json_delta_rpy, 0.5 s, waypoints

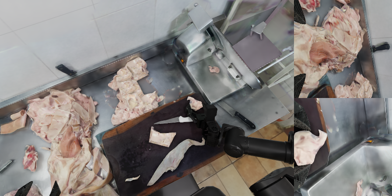R 413 -363 41, 79 -28 -55, -34 -94 0, 67. L 376 424 179, 75 -35 -57, -42 -91 2, 95. Camera 227 33 964, 34 -16 -93, -43 -90 0

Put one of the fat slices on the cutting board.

{"right": {"position": {"x": 0.8, "y": 0.7, "z": 1.7}, "rotation": {"roll": 0.1, "pitch": -0.2, "yaw": 0.1}, "grip": 0.86}}
